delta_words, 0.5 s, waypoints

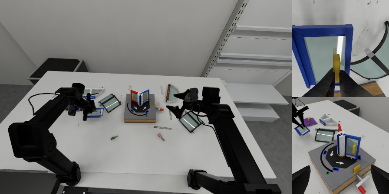R 152 485 381, -76 39 52, 57 1 82, 87. L -307 653 426, 27 93 25, -6 -25 97, 8. Camera 739, 3 77 64, 100 -3 0

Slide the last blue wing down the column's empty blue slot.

R right 0 tipaway 0 open 1 L right 60 up 39 away 36 tipaway 18 cw 31 tipright 1 close 8
